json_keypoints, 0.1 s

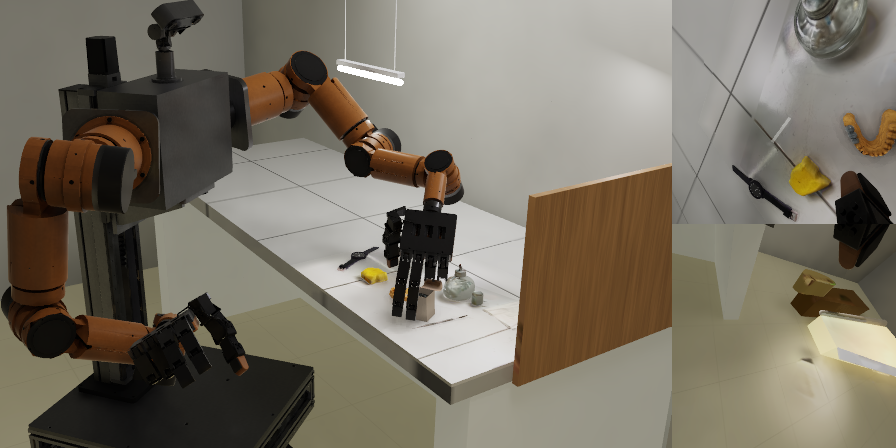R 335 -547 119, 77 0 -64, 1 100 0, 150, tips -94 -46 167, -184 -207 115, -160 -231 111, -37 -90 42, -19 -109 35. L 495 109 65, -34 40 -85, 65 -55 -52, 150, tips -95 48 166, -181 206 116, -157 228 109, -37 91 43, -18 109 36. Camera 949 -1612 854, -33 88 -34, 94 35 0
{"right": {"points": [243.2, -546.8, 195.8, 334.8, -632.3, 118.7, 336.1, -462.3, 119.3], "thumb": [-94.1, -45.6, 167.2], "index": [-184.2, -207.0, 115.3], "middle": [-160.2, -230.6, 111.4], "ring": [-37.5, -90.5, 42.3], "little": [-19.2, -109.1, 34.5]}, "left": {"points": [536.0, 61.3, 166.8, 549.9, 62.4, 20.3, 439.6, 156.5, 109.5], "thumb": [-95.0, 47.7, 166.1], "index": [-181.2, 205.8, 116.4], "middle": [-157.4, 228.2, 109.2], "ring": [-36.9, 90.6, 43.0], "little": [-18.0, 108.9, 35.7]}}

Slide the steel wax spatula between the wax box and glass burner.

{"right": {"index": [-183.6, -206.5, 116.1], "middle": [-160.0, -230.5, 111.6], "ring": [-37.8, -90.7, 41.6], "little": [-19.3, -109.2, 34.3]}, "left": {"points": [539.7, 62.0, 164.4, 553.4, 64.6, 18.0, 441.7, 156.1, 107.9], "thumb": [-95.1, 48.5, 165.8], "index": [-181.0, 205.6, 116.7], "middle": [-157.1, 227.8, 109.2], "ring": [-36.8, 90.6, 43.3], "little": [-18.2, 109.0, 35.5]}}
